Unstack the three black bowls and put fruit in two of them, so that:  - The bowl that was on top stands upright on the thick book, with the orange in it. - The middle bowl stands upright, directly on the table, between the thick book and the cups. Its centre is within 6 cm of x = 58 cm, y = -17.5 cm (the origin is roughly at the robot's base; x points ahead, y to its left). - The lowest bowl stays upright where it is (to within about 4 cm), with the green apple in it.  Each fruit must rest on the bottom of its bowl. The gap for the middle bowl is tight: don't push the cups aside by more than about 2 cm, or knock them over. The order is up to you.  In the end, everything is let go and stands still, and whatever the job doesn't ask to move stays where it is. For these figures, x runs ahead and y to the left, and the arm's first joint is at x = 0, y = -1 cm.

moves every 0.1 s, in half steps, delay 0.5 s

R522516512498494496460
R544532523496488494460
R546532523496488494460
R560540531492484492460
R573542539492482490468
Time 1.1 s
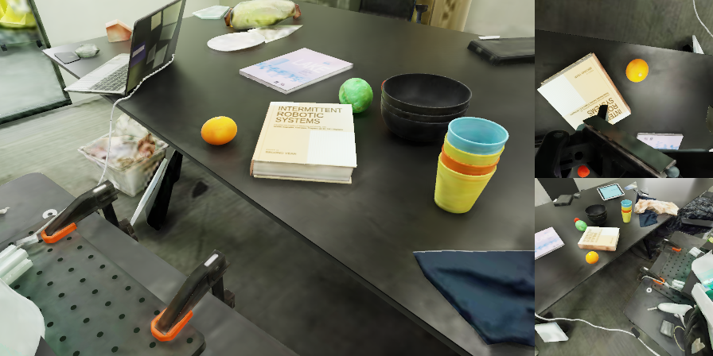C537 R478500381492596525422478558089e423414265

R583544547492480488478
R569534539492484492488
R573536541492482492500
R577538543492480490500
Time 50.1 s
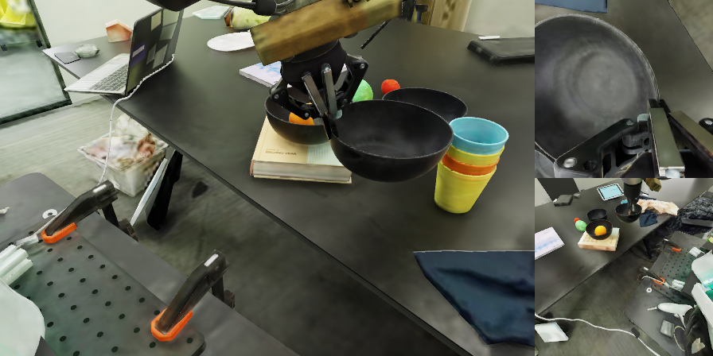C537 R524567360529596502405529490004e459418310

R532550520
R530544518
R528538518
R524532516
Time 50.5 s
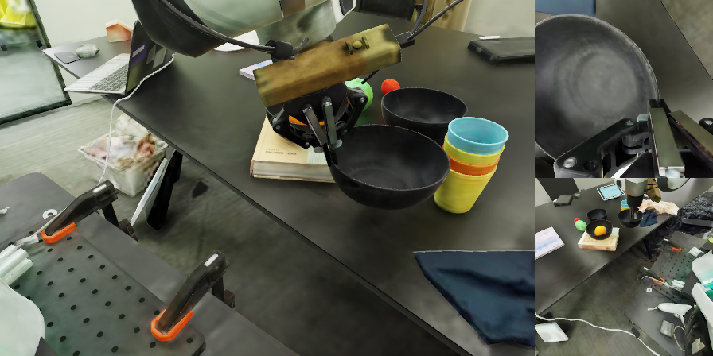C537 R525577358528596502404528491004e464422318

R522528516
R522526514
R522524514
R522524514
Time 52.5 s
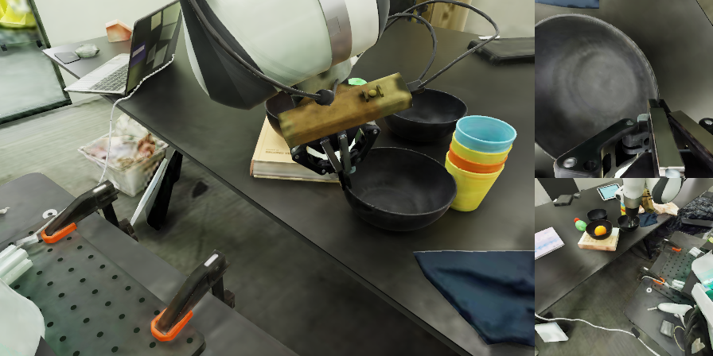C537 R531588361529596504405529492004e468434333

R498500498500500500529
R498500498498500500520
R498500500500500500510
hold
hold
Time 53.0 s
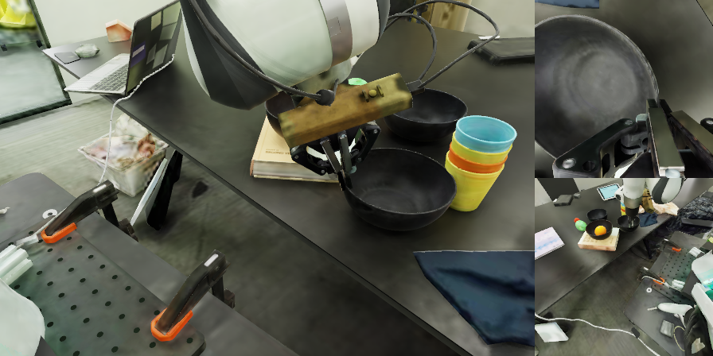C537 R531588361529596504405529491015e468434333

hold
hold
hold
R500466502500500500540
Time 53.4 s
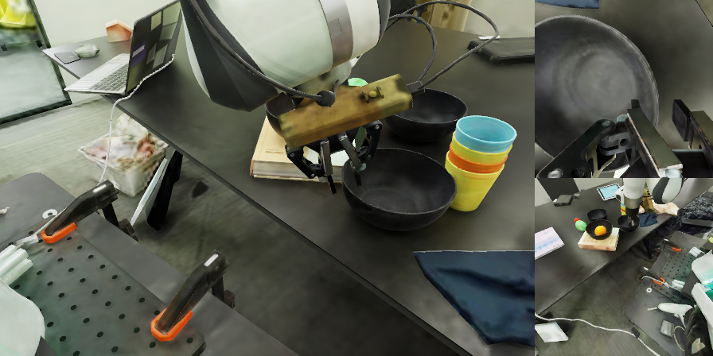C537 R531588361529596504405529491035e468434334

R500432506500500502540
R511398538502500504540
R521368562506498508540
R523378572508496510533
R519406570506494510524
R515438570504494512515
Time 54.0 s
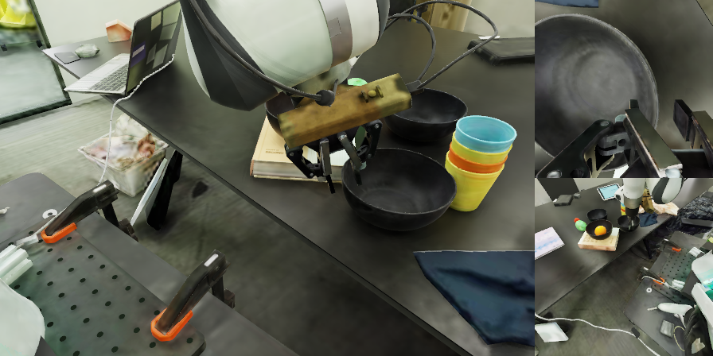C537 R530588362529596504405529491047e469432330

R511468554502496510506
R517482562502496510500
R521490570502494512500
R527496582504494514500
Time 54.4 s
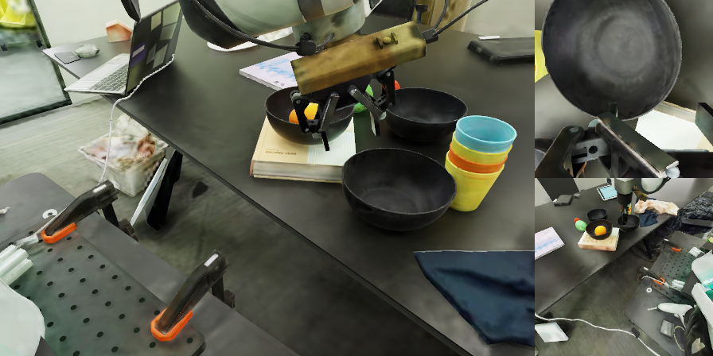C537 R535572374526596509404526494083e470425318

R525500572502494512500
R527502576504496512500
R527502582504496514500
R529500592506496514500
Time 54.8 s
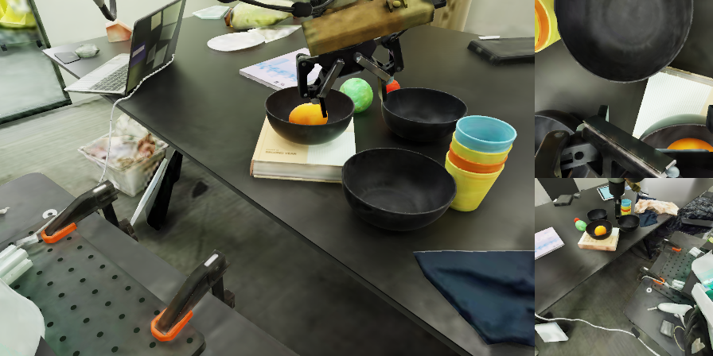C537 R536567384522597512403523494089e471425316

R525500578504494512500
R527500580506494514500
R527500584506494514500
R529498594508494516500
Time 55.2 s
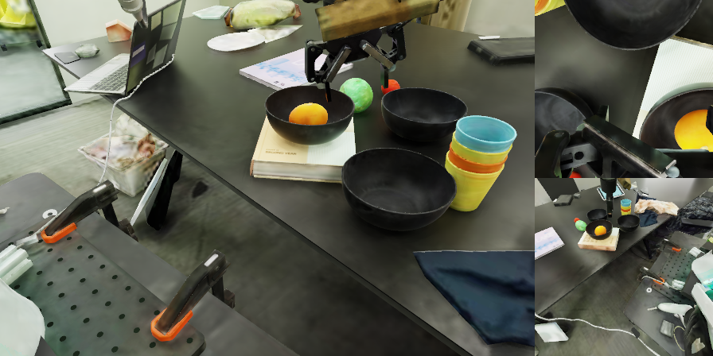C537 R539567395518597515402519494089e475428318

R525498580506494514500
R525500584506494514500
R525502590508494516500
R528502600508494516500
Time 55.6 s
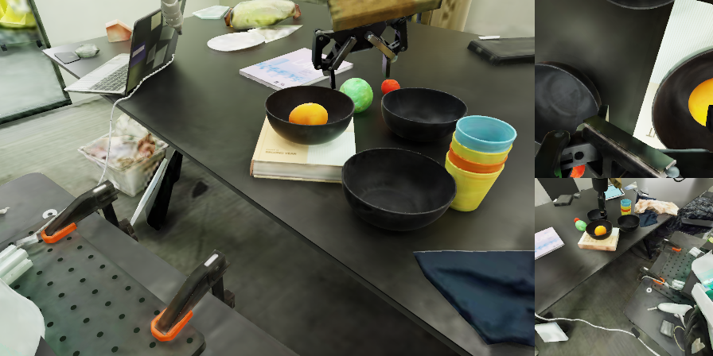C537 R543566407514597519401516494089e480433321

R523502584508494516500
R523510586508494514500
R523516590508494516500
R524520600508494516500
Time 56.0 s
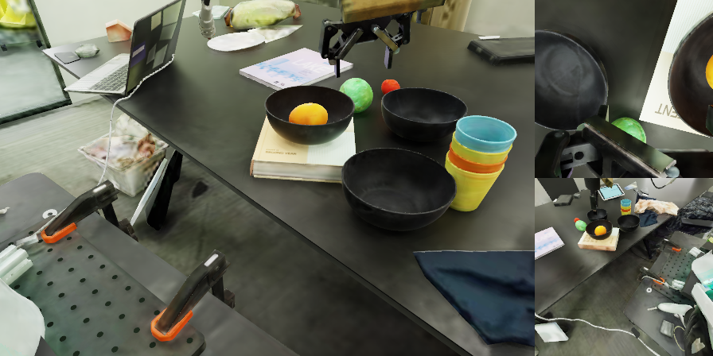C537 R546566418510597522401512493089e484439324

R519518588508494514500
R515528584508494512500
R511534574506494510500
R509534566506494510500
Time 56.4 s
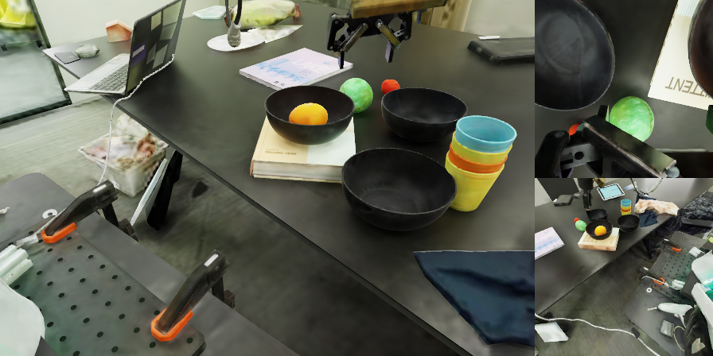C537 R549567429506597525401508493089e489447328

R509530560506494510500
R509520548504494508500
R507516538504494508500
R504512532504494506500
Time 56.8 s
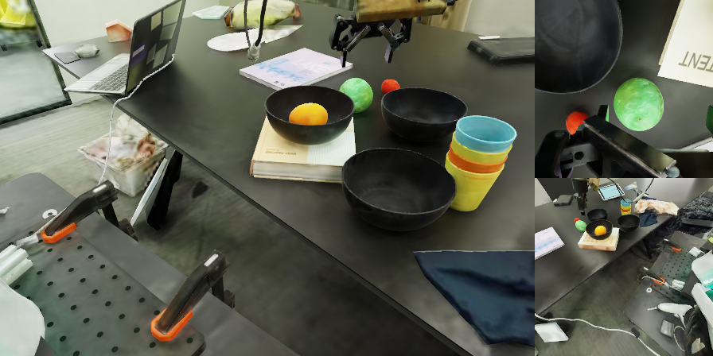C537 R552572439502596528400504493089e492457333

R502510526504496506500
R500508524502496506500
R500508522502496506500
R500508520502494506500
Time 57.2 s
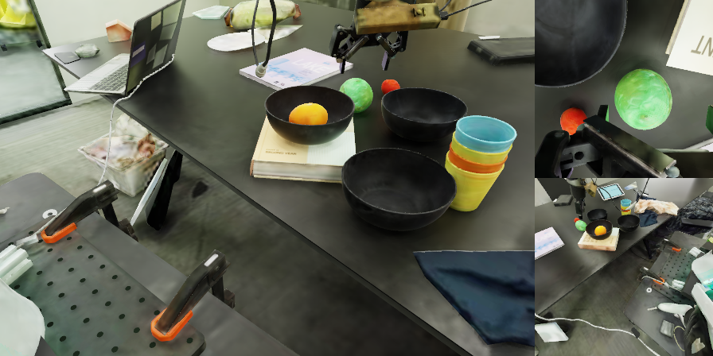C537 R552577445500596529400503493089e494464337

R500508520502494506500
R500502516502494506500
R500496514502496504500
R500492512502496504500
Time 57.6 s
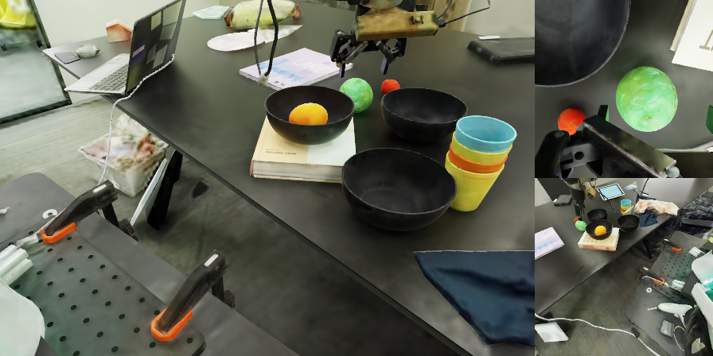C537 R553580447500596530400502493089e494468338

R500490510502496504500
R500488510502496504500
R500490508502496504500
R500492508500496504500
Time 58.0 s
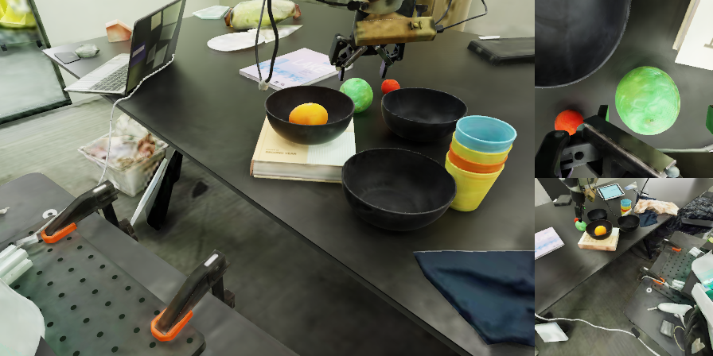C537 R553582448499595530400502493089e494471339

R500494506
R500498504
hold
hold
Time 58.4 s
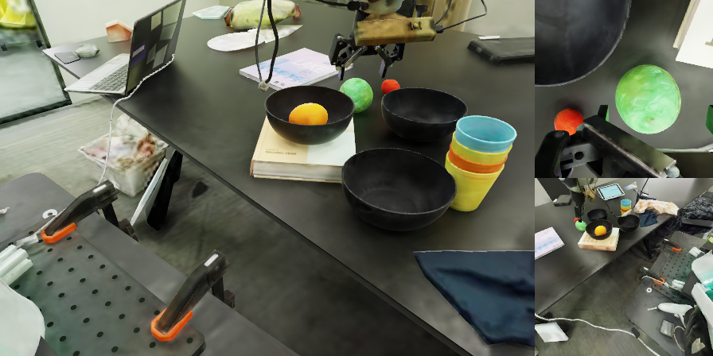C537 R553582449499595530400501492089e494471339

hold
hold
hold
hold
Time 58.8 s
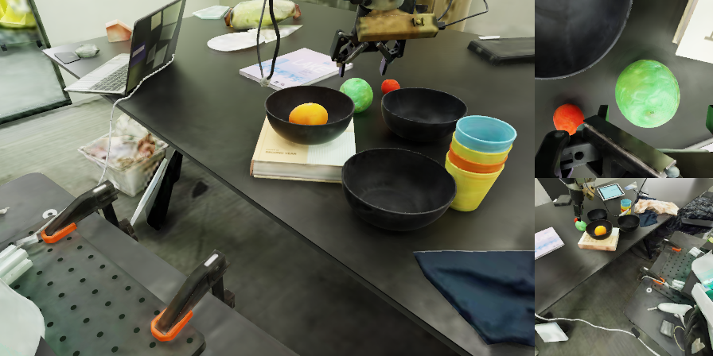C537 R553581450497595530400500491089e494472340

hold
R498524508
R498544514
R498552518
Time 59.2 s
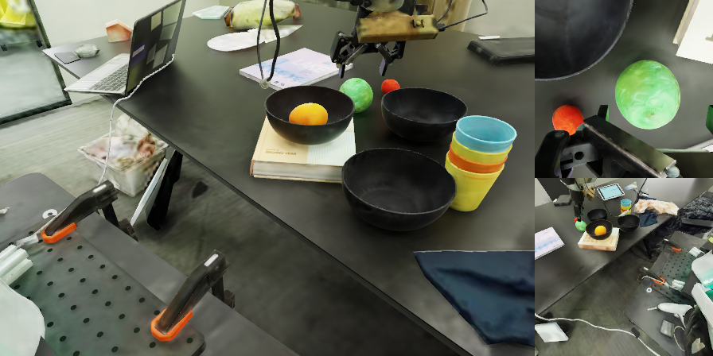C537 R553581450497595530400500491089e494474340

R502556520
R506552520
R510544518
R510536516
R510528514
R510522512
R510520510
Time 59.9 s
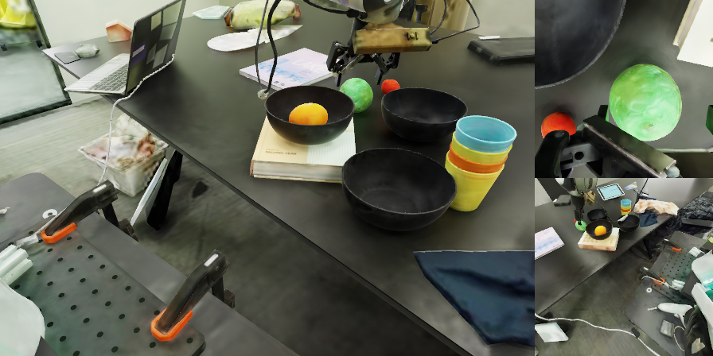C537 R551589452496595530400498491089e494479342

R510520508
R508522508
R508520508
R508514506
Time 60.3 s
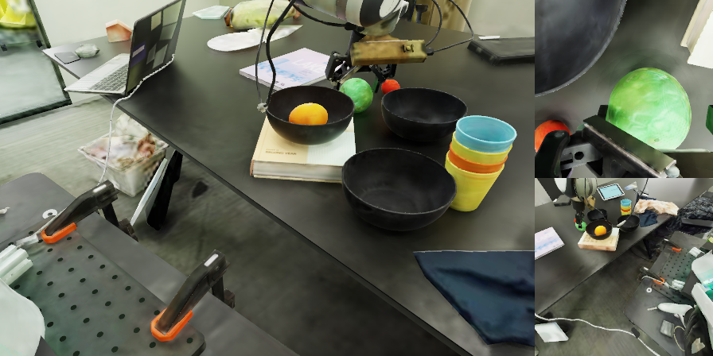C537 R551593453496595530400499491089e493484344

R508510504
R508504502
R508502500
R508502500
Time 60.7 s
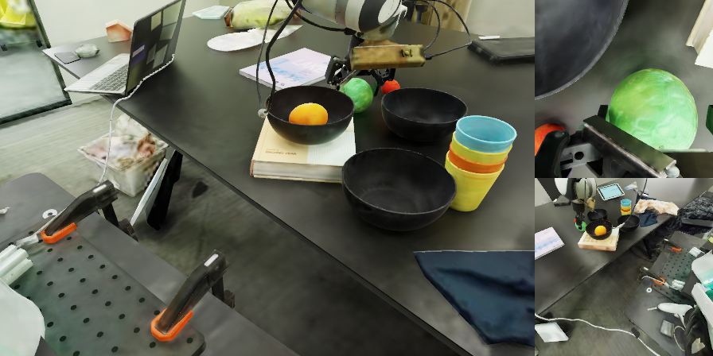C537 R552596454496595530400499491089e493488345

R506502500
R506502500
R504502500
hold
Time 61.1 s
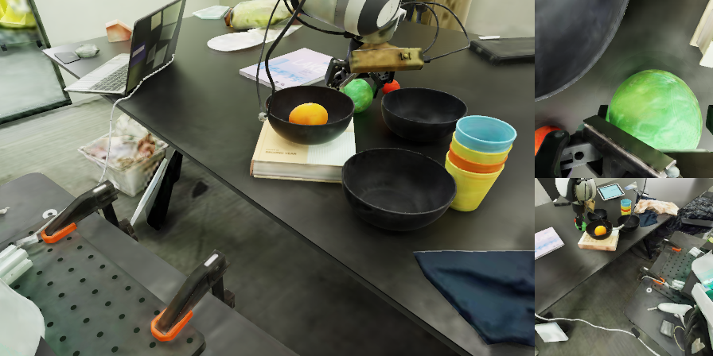C537 R552597455496595530400499491089e492489345

hold
hold
hold
hold
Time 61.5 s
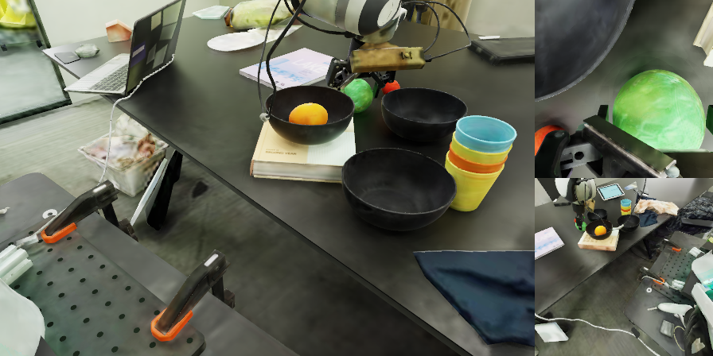C537 R552597455497595530400500491089e492490345

R498500500500500500460
R498500500500500500460
R498500500500500500460
R498500500500500500460
R498502498500500500460
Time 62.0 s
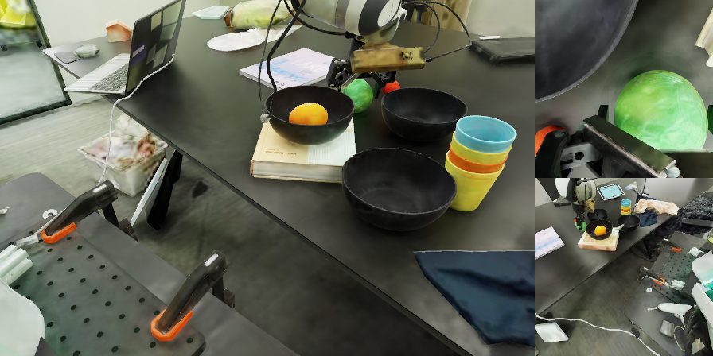C537 R553597455497595530400500491089e492490345

R498502498500500500460
R498502498500500500460
R498502498
R498502498
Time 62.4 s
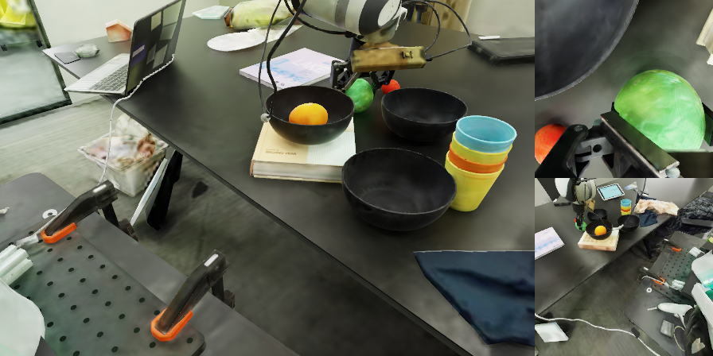C537 R553597455497595530400500491069e492490345

R498502498
R498502498
hold
R498502498
R498502498
hold
R498468496
R500436496
R512392484
R526350472
R549342443
R563352417
R565392405498500506490
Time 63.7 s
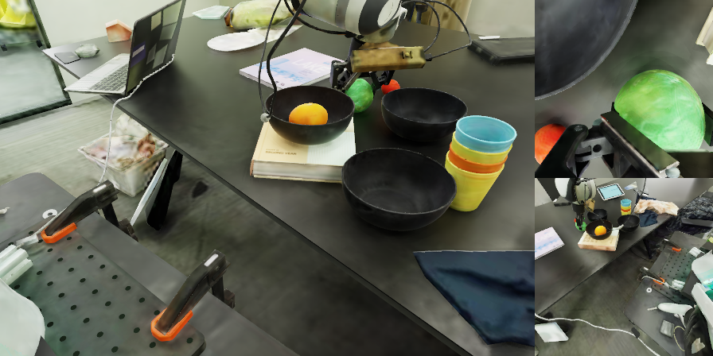C537 R552596455497595530400500490069e492488345

R559430405498498508490
R551456415500498508490
R531472442500496506490
R529490450502496506490
